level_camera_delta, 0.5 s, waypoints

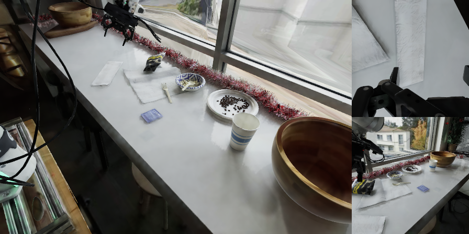R -297 355 954, -46 89 3, -89 -46 3, 88. Camera 536, 1 67 75, 100 -2 0

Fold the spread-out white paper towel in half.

R503512485498501498499
